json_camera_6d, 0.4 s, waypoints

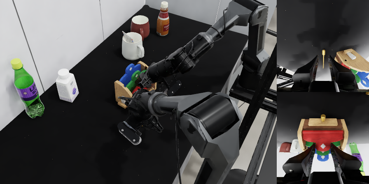R 15 -45 1002, -53 23 81, -60 57 -56, 44. L 19 98 932, 4 31 95, -75 -62 23, 29. Camera 787, 0 -70 -72
{"right": {"position": [0.015, -0.045, 1.002], "rotation": [0.595, 0.786, 0.169, -0.602, 0.574, -0.555], "gripper": 0.044}, "left": {"position": [0.019, 0.098, 0.932], "rotation": [-0.665, 0.717, -0.209, -0.746, -0.623, 0.234], "gripper": 0.029}}

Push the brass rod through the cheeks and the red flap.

{"right": {"position": [0.015, -0.045, 1.002], "rotation": [0.595, 0.786, 0.168, -0.601, 0.575, -0.555], "gripper": 0.032}, "left": {"position": [0.020, 0.110, 0.969], "rotation": [-0.665, 0.717, -0.208, -0.746, -0.624, 0.233], "gripper": 0.030}}
